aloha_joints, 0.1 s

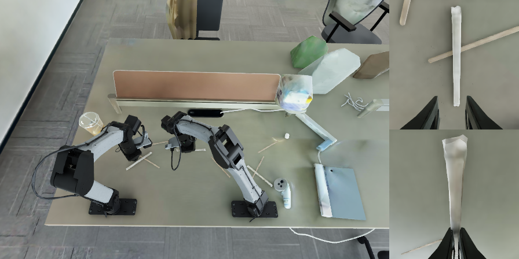R joints 50 133 109 -79 12 -41, 278 -30 46, 0 -30 -95, 100 4 -1, 8. L joints -16 86 51 -55 0 35, 224 248 61, -1 1 -100, -78 -63 0, 29. Camera -180 -26 992, 52 -1 -86, 1 -100 2
[-0.274, 1.499, 0.882, -0.967, -0.008, 0.611, 0.29, 0.872, 2.325, 1.905, -1.386, 0.201, -0.713, 0.08]

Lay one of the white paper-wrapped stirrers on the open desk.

[-0.281, 1.513, 0.861, -0.932, -0.008, 0.601, 0.29, 0.873, 2.332, 1.894, -1.367, 0.198, -0.709, 0.00]
